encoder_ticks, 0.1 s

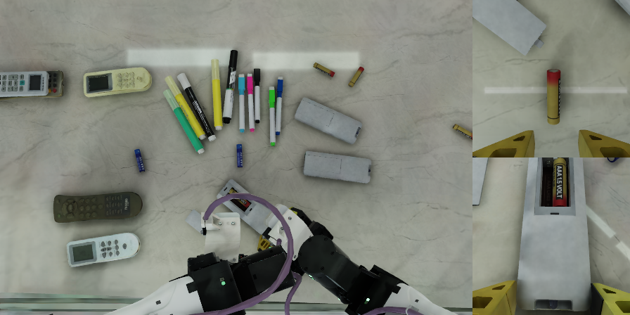R joints 55 83 13 29 3 4, 186 -59 15, 47 58 -67, 77 -64 0, 44. L joints -71 98 61 -51 -7 -71, 118 31 47, 12 1 -99, 1 -100 0, 26. Camera 151 -1 847, 20 1 -98, 0 -100 -1
2675,2997,2192,2380,2080,2088,44,1245,3162,2741,1471,1963,1238,26

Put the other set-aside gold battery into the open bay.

2675,2997,2192,2380,2080,2088,34,1246,3178,2724,1506,1964,1246,26
